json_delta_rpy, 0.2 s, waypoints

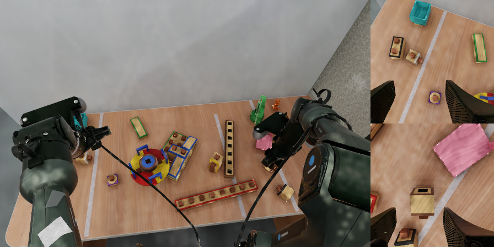R 241 -273 69, -2 2 -100, 51 -86 -2, 53. L 265 267 199, 48 20 -85, 39 -92 0, 58. Camera -31 33 657, 59 -6 -80, -10 -100 0

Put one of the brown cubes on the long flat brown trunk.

{"right": {"position": {"x": 2.5, "y": -0.8, "z": -8.1}, "rotation": {"roll": -1.0, "pitch": -0.9, "yaw": 1.0}, "grip": 0.54}, "left": {"position": {"x": -0.1, "y": -0.1, "z": 0.1}, "rotation": {"roll": 0.0, "pitch": -0.1, "yaw": 0.0}, "grip": 0.60}}
